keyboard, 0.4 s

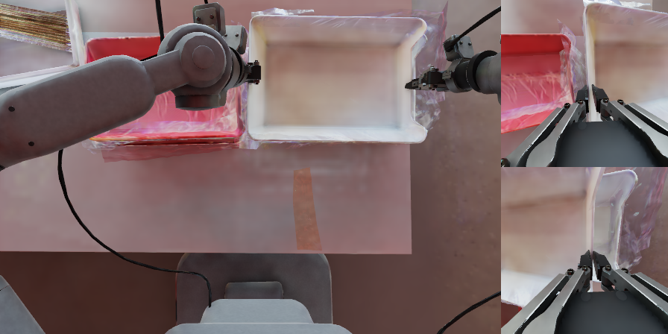R 357 744 210, -24 96 13, 97 25 0, 9. L 1 714 217, 24 95 19, 97 -24 -2, 9. Camera 933, 0 100 4, 100 0 0

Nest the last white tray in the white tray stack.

R> d36 f56 w15 x9 L> d39 f55 w15 x9
